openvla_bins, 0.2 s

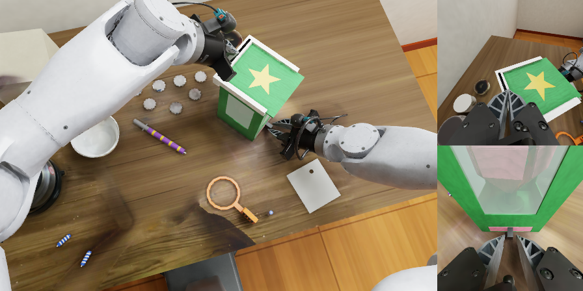R 142 -46 904, -62 -24 74, 60 -76 25, 19. L 30 -187 721, 55 -11 83, 51 83 -22, 0. Camera 870, 4 -28 -96

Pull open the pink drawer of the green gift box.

125 127 131 128 128 128 55 128 129 129 128 128 128 0
